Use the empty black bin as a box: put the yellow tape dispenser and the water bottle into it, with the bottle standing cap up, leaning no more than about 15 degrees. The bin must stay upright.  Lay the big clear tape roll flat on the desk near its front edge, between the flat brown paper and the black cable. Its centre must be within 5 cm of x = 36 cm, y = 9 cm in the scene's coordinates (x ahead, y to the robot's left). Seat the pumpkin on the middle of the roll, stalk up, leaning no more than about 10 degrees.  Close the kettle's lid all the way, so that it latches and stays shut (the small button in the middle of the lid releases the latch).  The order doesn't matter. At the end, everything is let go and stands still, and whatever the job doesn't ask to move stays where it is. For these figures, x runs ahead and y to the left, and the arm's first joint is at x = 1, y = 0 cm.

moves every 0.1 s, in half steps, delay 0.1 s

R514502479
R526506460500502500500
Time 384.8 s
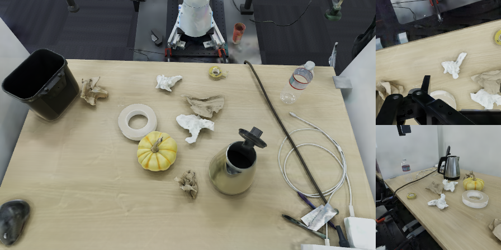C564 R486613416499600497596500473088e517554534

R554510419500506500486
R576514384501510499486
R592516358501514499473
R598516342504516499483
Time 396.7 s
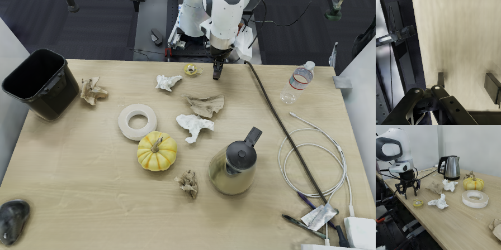C564 R531690405501600503486503401051e517536474

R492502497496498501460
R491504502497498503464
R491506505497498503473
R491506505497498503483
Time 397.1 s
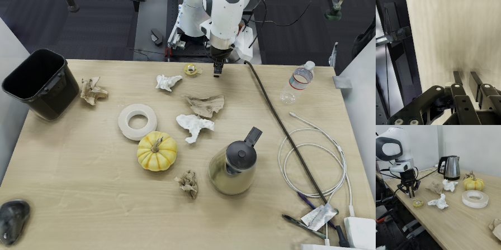C564 R531690403501600501486501401012e517536474

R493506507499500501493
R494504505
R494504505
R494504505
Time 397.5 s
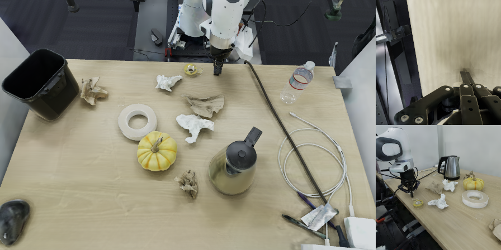C564 R531690403500600501487501401000e517536475

R494504505
R494504505
R494480505
R493456507500498500500
R466428510500490500540
R440400511499482501540
R403398515497474500540
R379406520496470498540
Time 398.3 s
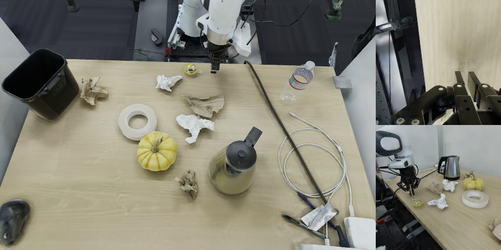C564 R525682404499600502493502400022e516536485

R384430524496472498540
R401450525497476497540
R442468520499484499538
R472478514500488497529
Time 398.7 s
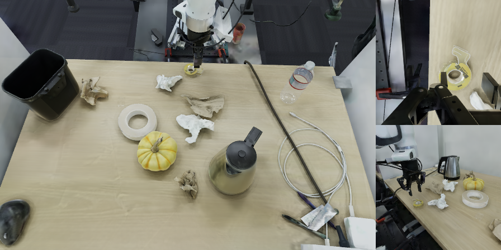C564 R510675406499600500502501400053e515537498

R491484508500492497520
R498486504500494497511
R498488504
R498488504
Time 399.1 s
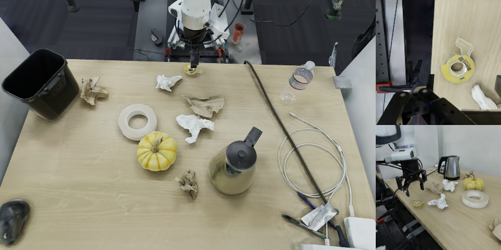C564 R507674407499600500505500400078e515537501

R500488503
R501490501
R503494500
R504498499
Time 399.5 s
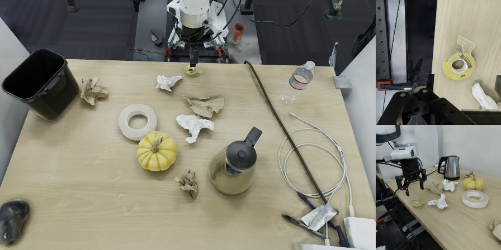C564 R507672407500600500506500400078e515538503

R506500500
R506502500
R504502499
hold
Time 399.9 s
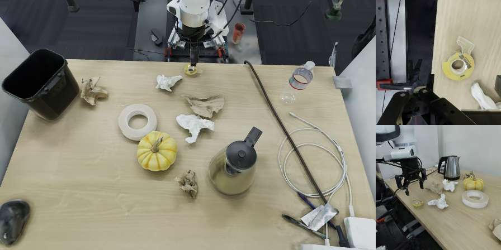C564 R507672407500600500507500400078e514538503

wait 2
R496530496500494500500
R489556491500486500500
R489584491500484500500
R491604490500486500500
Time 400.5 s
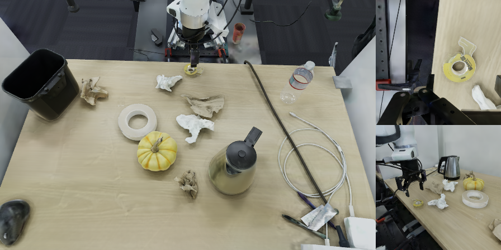C564 R507675408500600500510500400078e514537500

R493598490500492500500
R495584491
R496556490
R495532488
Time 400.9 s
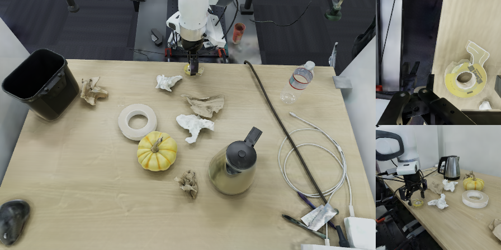C564 R507688408501600501513501401078e512535484

R496516487499496501460
R495506486497496503460
R495502486496496501460
R495502486496498501460
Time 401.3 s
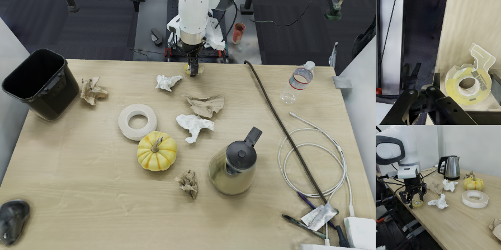C564 R507690409500600502514502401060e512535480

R495502486496498501460
R495502486496498501460
R495502486496498501460
R495502486
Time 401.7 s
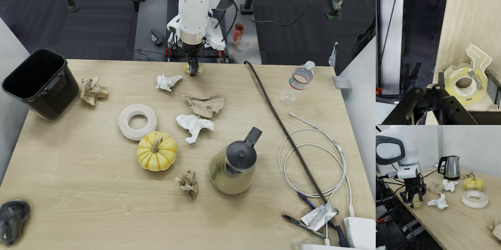C564 R507690409500600502514502401054e512535480

R495504488
R496504493
R496504496
R497504497
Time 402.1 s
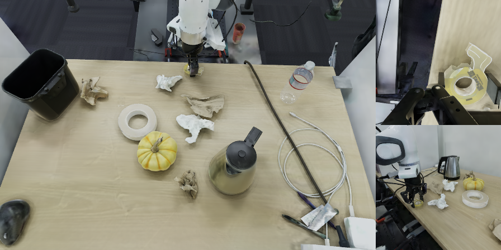C564 R506690407500600500515500401054e512535479

R496504498
R497504500
R499504501
R500504503
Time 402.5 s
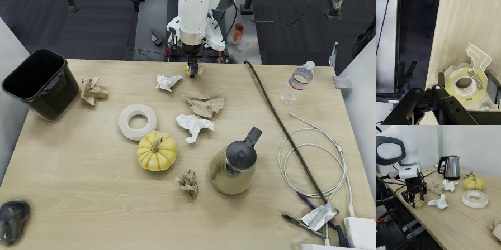C564 R506690407500600500515500401054e512535480

R500504503
R500504503
R500504503
R500504503
R500504503
R500476503
R500448503
R490412501503502500490
R483378499501504499490
R445360493501510499490
R410354490501514499490
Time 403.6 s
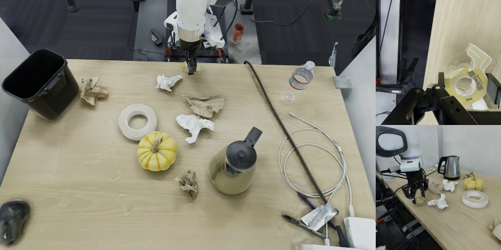C564 R503679404500600502513502401054e513536488

R373366488503518497490
R354382484504520496490
R347400479507520496490
R346412475512522495490
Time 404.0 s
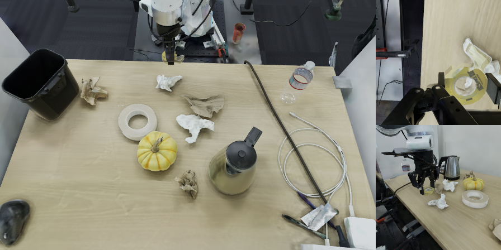C564 R484664401500600501504501400054e514537498

R346424472513522494490
R343432466514524495490
R339440462514524495490
R339442459516524494490
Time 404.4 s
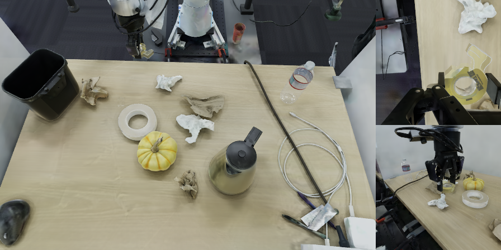C564 R459653398501600503492504400054e510536490

R338446457516524494490
R337448453516524494490
R338450449515524492490
R340454445512524492490
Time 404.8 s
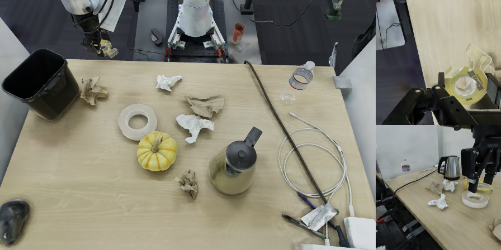C564 R431646394501600509479509403054e502537474

R342458441510522491490
R340462439509520492490
R346470437509518492490
R350476435506516492490
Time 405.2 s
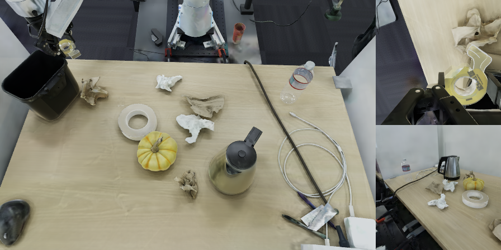C564 R401642388502599514466514407054e489544455

R384482440506512492490
R412484444503508492490
R456480454502504493490
R489474461499502493490
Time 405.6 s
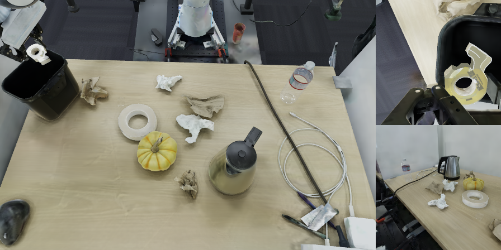C564 R384644385504598517461517410054e478554443

R512466468496500493490
R523462474496500493490
R527460479496500493490
R526462482496500493490
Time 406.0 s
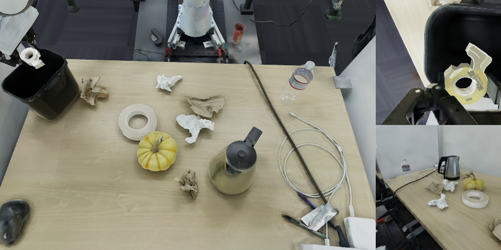C564 R381644382504598518461518410054e474558440

R525470486496500493490
R519480491
R514490498
R508498500
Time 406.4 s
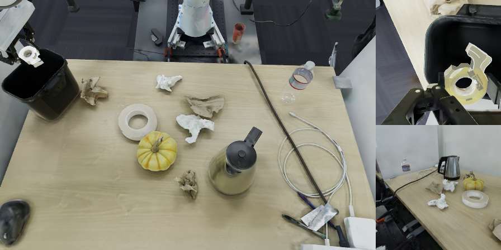C564 R383640380507598516461518410054e475558440

R505500503
R504500504
R504500504
R504502504
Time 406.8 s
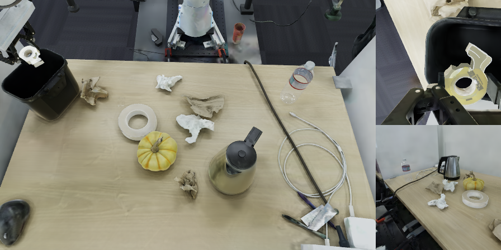C564 R384640380507598517461518410054e475558440

R503502503
R504502502
R504502502
hold
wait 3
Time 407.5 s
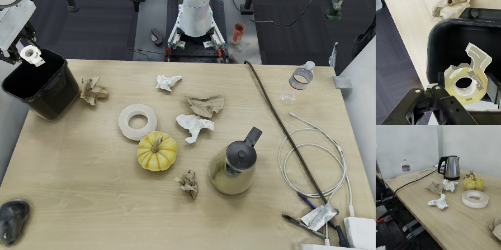C564 R384640380508598517461518410054e475558440

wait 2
R492524491500504503490
R488546487500508503490
R485582484500512503490
R482610483500514503490
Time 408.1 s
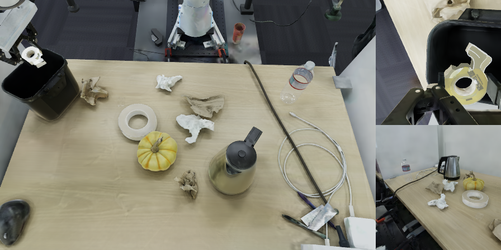C564 R385642380508598516461518410054e475558439

R484630488500512503490
R485636489500508503490
R489636491500506503490
R491632490
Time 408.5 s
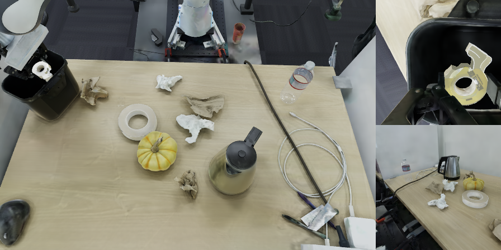C564 R383660380509598516458518411054e473562436

R492618488
R492604488
R492582488
R492566488
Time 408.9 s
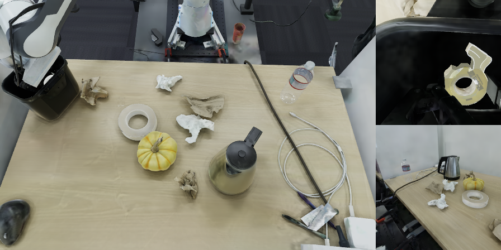C564 R384677380508598516457518412054e471567433

R492542488
R492526488
R492514488
R492510488
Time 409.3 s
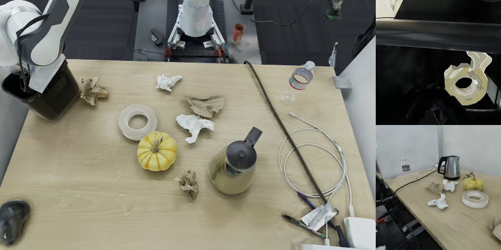C564 R384682380508598517457518412054e470569431

R493510490499504501514
R492510494500504500510
R493506495500502500510
R492502497
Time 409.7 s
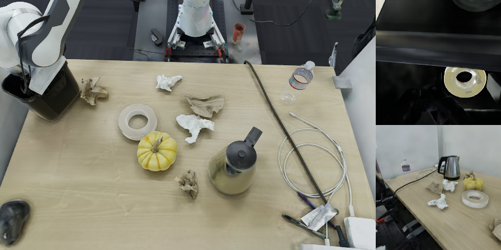C564 R384683379508598516456518412063e469570431

R493500495
R495498497
hold
hold
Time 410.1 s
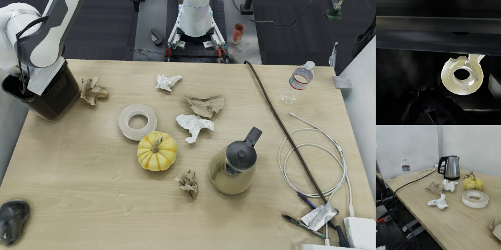C564 R382683378507599515455517412065e469571431

hold
R503500503
R504500504
R504498504
R504498504
R504498504
R504498504
R503478503
R503456503
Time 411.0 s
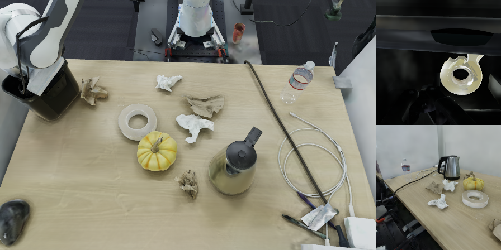C564 R382684378508599515455517412065e469571431

R501410501
R500368503
R501332507
R502314509
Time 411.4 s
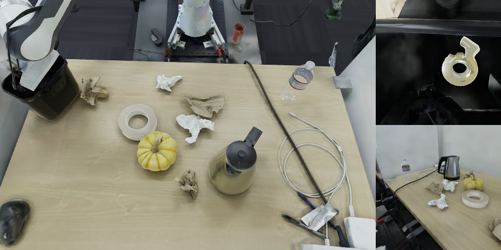C564 R382670377509598515456518412065e470567433

R505322509
R510338508
R533374500500498503500
R557402495498496504500
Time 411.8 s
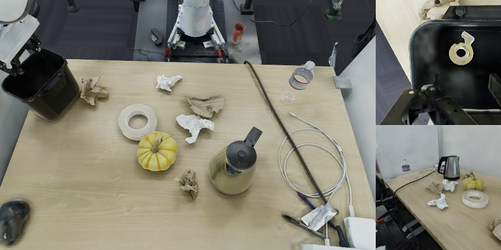C564 R383646377509599514456517412065e473560438

R601444484498492504500
R641474478497490505500
R670512476496488504500
R678538477491488505500
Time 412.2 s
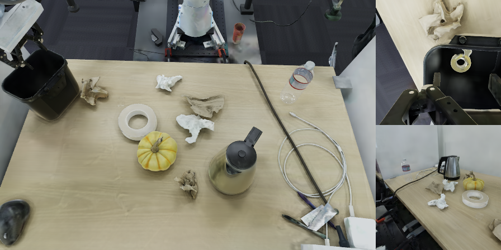C564 R395637373508599513458515410065e480554442

R678562482488486508500
R672578488485486508500
R666588493485486508500
R662592494485486508500
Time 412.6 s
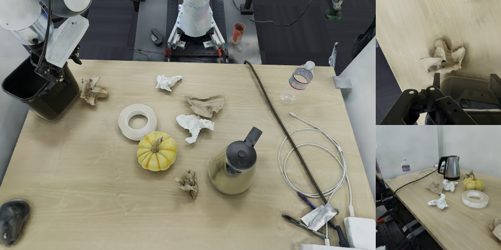C564 R423647365506599510465511407065e492546448

R657594496485486508500
R655596493487486509500
R646592492487488509500
R641586492488490508500
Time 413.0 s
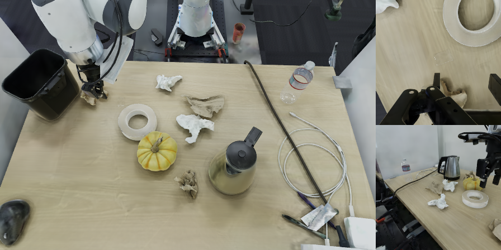C564 R446662361503600505471506405065e498543450

R614566495490492507500
R588548499490494507500
R549524504491496505500
R522508507493498504500
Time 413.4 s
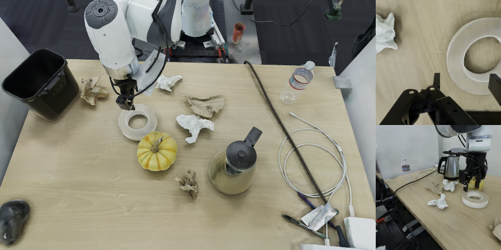C564 R461671359502600503474503403065e501543450

R507500510494500505500
R502496509494500505500
R502496509496500504500
R504496510496498504500
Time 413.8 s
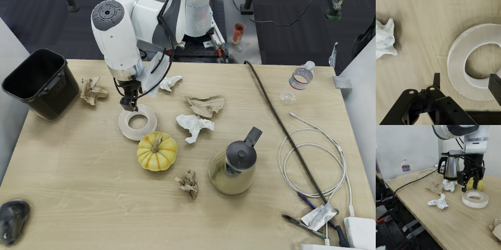C564 R462672359501600502474503404065e501543450

R504496510
R504496507
R503498506
hold
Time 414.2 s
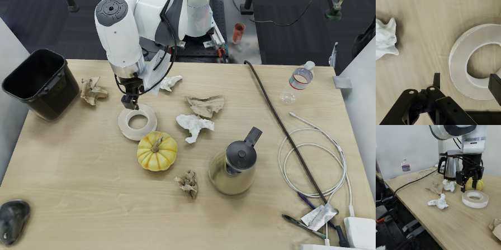C564 R462671360500600501475501403065e502542452

hold
R496502498
R497502497
R499502496
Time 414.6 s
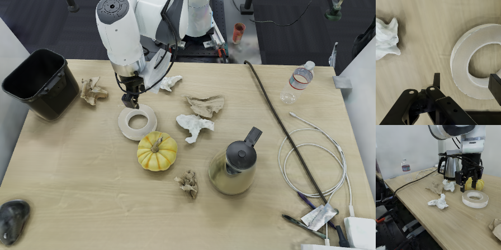C564 R462671361499600500474500403065e502542451

R499502496
R499502496
R497502497
R497502497
R496530493
R492558488
R493586490
R495606491
R499598493
R502580493
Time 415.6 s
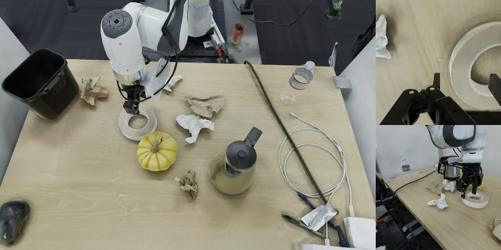C564 R461684360498600501474501403065e501545445

R505548493
R508522490497500494500
R509504492497498494460
R510498493496498496460
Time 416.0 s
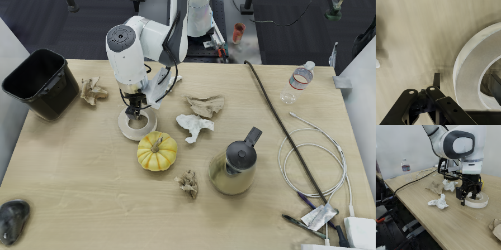C564 R461690361498600502473501404061e500548440

R510498493496498496460
R510498493497498494460
R510498496497498494460
R510498496497498494468
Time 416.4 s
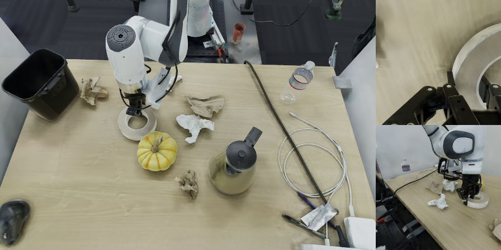C564 R461689360498600501473500404031e500548440

R510500499499498496471
R508500500499498496471
R507500499499498496471
R506500500
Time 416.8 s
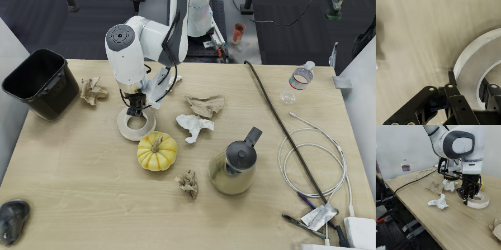C564 R461689360499600500474500403030e500548440

hold
hold
hold
hold
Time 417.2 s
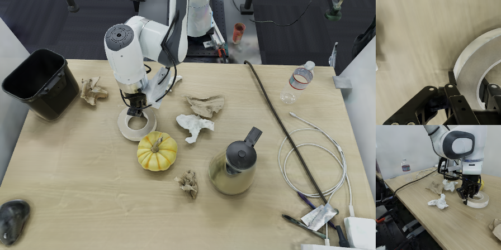C564 R462689360500600500475500403030e500548441

hold
R501474501
R501448501
R505410506
R507376507
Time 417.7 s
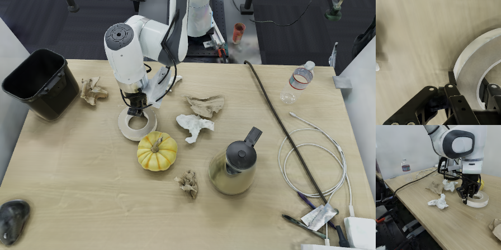C564 R462688360501600500475500403030e500547442

R535360527
R561358547
R597376572
R623396591501504504490
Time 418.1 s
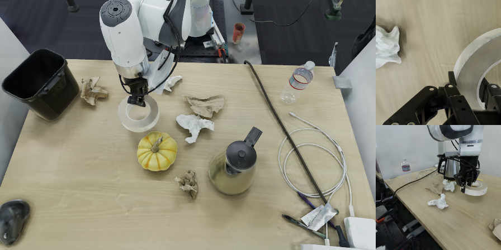C564 R469669362502600500476500403030e504540457

R640416605501504504490
R643428611500506506490
R643442614500506506490
R640450614498506507490
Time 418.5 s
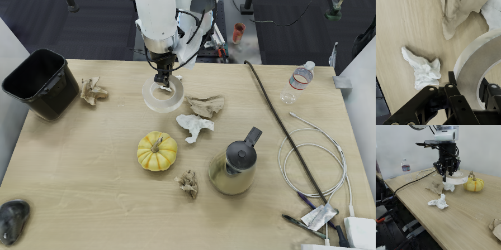C564 R489660373503600501476502403030e509536474

R639460612498506507490
R639468609497506505490
R639484606496506504490
R640496605496506501490
